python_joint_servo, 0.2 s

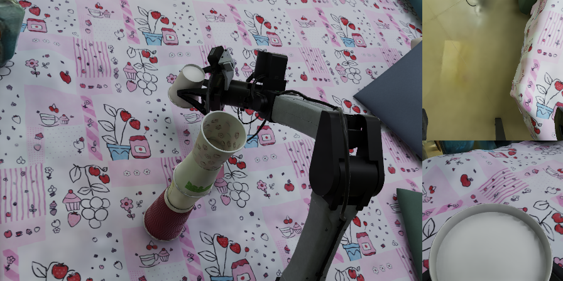R joints -24 121 78 1 -57 -36, 513 -306 129, 71 60 -36, 64 -77 -3, 61. L joints 14 76 98 -84 6 10, 269 277 322, 46 1 -89, 3 -100 0, 98. Camera 76 199 846, 32 -53 -79, -50 -80 33
right.servo_j([-0.421, 2.116, 1.363, 0.016, -0.998, -0.628])
right.gripper.move(0.061)
left.servo_j([0.241, 1.327, 1.704, -1.474, 0.101, 0.182])
left.gripper.move(0.098)

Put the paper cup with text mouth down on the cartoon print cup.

right.servo_j([-0.404, 2.006, 1.455, -0.206, -1.021, -0.645])
right.gripper.move(0.060)
